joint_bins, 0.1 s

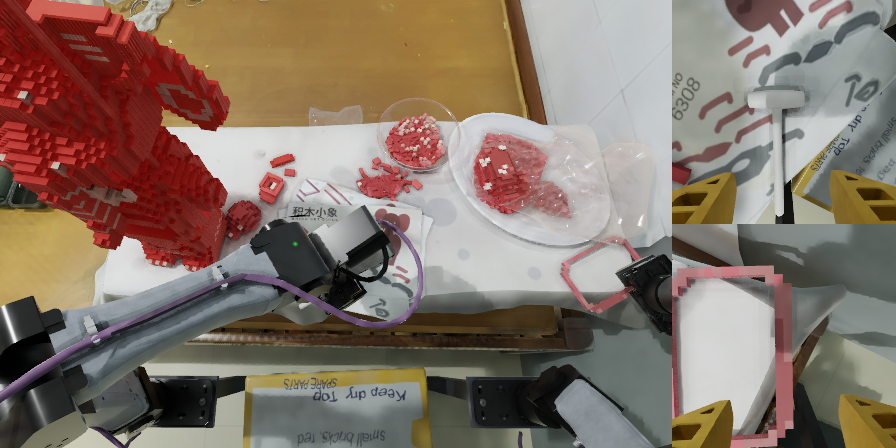R joints -41 67 38 -38 8 20, 174 -502 81, 19 -36 -91, -89 -46 0, 49. L joints -58 99 72 -48 0 0, 195 6 99, 14 -23 -96, -85 -53 0, 46. Camera 61 15 747, 33 0 -94, 0 -100 0

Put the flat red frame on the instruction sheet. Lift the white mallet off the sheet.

128 128 128 128 128 128 133 128 129 127 130 128 128 123
